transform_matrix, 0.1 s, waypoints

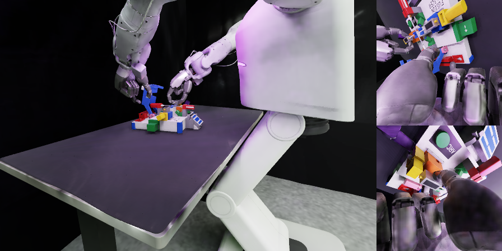R 483 -37 102, 2 10 -99, -97 -22 -4, 16, tips -36 -83 196, -33 -105 195, -18 -75 99, 1 -78 90, 19 -87 80. L 514 168 141, -28 -49 -83, 83 32 -47, 35, tips -46 74 198, -44 118 199, -17 75 101, 3 76 93, 21 82 84. Camera -30 775 243, 47 -85 -26, -88 -48 0
right matrix: 0.221 -0.975 0.021 0.483 -0.971 -0.218 0.102 -0.037 -0.095 -0.043 -0.995 0.102; gripper: 0.016; thumb: -0.036 -0.083 0.196; index: -0.033 -0.105 0.195; middle: -0.018 -0.075 0.099; ring: 0.001 -0.078 0.090; little: 0.019 -0.087 0.080
left matrix: -0.489 0.826 -0.280 0.514 0.813 0.317 -0.488 0.168 -0.315 -0.466 -0.827 0.141; gripper: 0.035; thumb: -0.046 0.074 0.198; index: -0.044 0.118 0.199; middle: -0.017 0.075 0.101; ring: 0.003 0.076 0.093; little: 0.021 0.082 0.084

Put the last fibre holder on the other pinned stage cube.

right matrix: 0.232 -0.973 0.016 0.484 -0.967 -0.229 0.110 -0.037 -0.103 -0.041 -0.994 0.100; gripper: 0.000; index: -0.033 -0.104 0.195
left matrix: -0.488 0.826 -0.282 0.514 0.816 0.317 -0.483 0.168 -0.309 -0.466 -0.829 0.141; gripper: 0.036; thumb: -0.046 0.075 0.198; index: -0.043 0.117 0.198
